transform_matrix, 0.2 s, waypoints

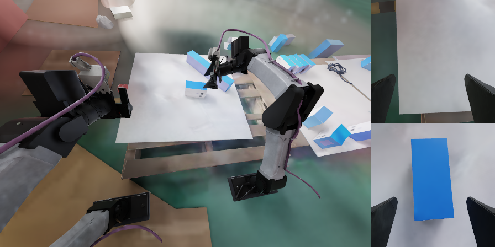R 551 -153 131, 28 80 -53, 96 -28 8, 86. L 378 261 187, 79 -11 -60, -14 -99 0, 87. Camera 113 57 557, 39 -12 -91, -14 -99 7
right matrix: 0.079 0.957 0.279 0.551 0.528 -0.278 0.802 -0.153 0.845 0.084 -0.528 0.131; gripper: 0.086
left matrix: 0.598 -0.141 0.789 0.378 -0.086 -0.990 -0.112 0.261 0.797 -0.001 -0.604 0.187; gripper: 0.087

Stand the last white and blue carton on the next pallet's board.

right matrix: 0.076 0.958 0.276 0.553 0.535 -0.273 0.800 -0.153 0.841 0.087 -0.533 0.130; gripper: 0.087
left matrix: 0.598 -0.139 0.789 0.378 -0.082 -0.990 -0.113 0.261 0.797 0.003 -0.604 0.187
